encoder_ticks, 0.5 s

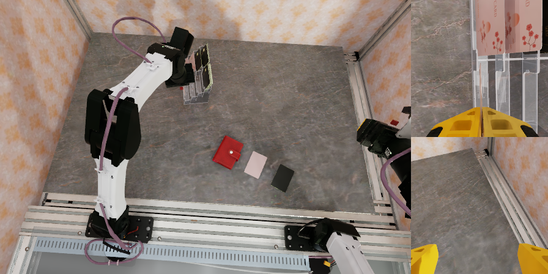R joints -12 47 58 -47 6 4, 252 -372 281, 77 -26 -58, -32 -95 0, 66. L joints -14 127 108 -48 -4 -28, 501 155 85, 38 -4 -92, 16 -98 11, 1. Camera 8 51 780, 37 1 -93, 6 -100 1
1915,2577,2706,1514,2114,2098,66,1889,3494,3279,1499,2003,1734,1

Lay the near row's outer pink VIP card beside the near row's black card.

1915,2577,2706,1514,2114,2098,66,1887,3470,3274,1493,2002,1731,0
